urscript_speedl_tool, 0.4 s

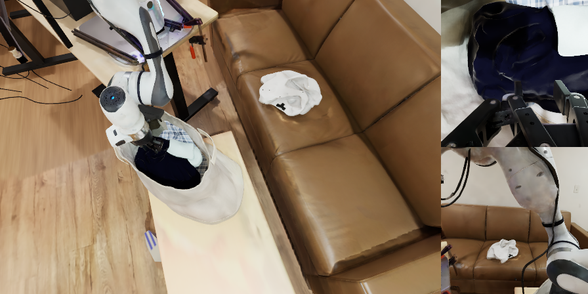R -286 837 407, 1 100 6, 97 0 -26, 40. Camera 1137, -2 90 44, 100 2 0

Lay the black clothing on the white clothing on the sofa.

speedl(in_tool([-0.005, -0.002, 0.104, 0.00, 0.00, 0.00]), a=5)
rq_move(138)
